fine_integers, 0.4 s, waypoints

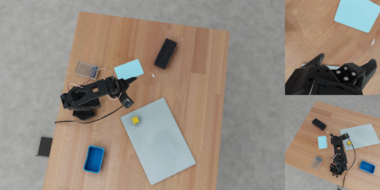R 133 72 74, 19 9 -98, 65 74 20, 80. Camera 245 -215 1292, -3 22 -97, 99 13 0
13275,7240,7413,10666,27885,2368,7997

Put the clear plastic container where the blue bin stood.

5880,12485,6484,6626,30114,2310,8024
